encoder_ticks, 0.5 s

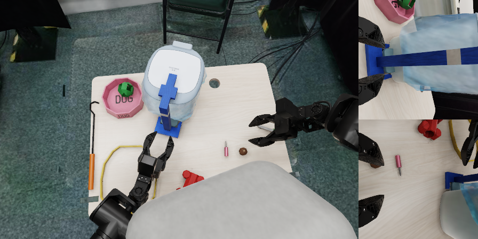R joints -65 -77 101 -103 -42 8 37, 345 -254 93, 7 60 -80, 96 -25 -10, 56. L joints 22 29 -31 -113 11 8 16, 370 76 78, 86 -35 -39, -40 -91 -7, 50. Camera 153 33 914, 31 -3 -95, -9 -100 0
1309,1176,3198,871,1570,2142,2474,56,2302,2380,1699,768,2178,2138,2231,50

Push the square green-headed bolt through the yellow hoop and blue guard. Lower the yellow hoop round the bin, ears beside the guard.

1271,1142,3182,818,1611,2337,2465,46,2302,2479,1682,717,2109,2184,2192,50
